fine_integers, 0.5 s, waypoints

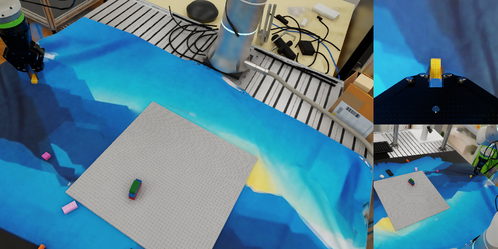R 477 -485 41, 1 0 -100, 60 -80 0, 15. Camera 845 200 689, -57 -22 -79, -48 87 10
47722,-48453,4137,29780,9925,81,1489

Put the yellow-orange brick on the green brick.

57373,-31845,5557,30382,7745,50,436
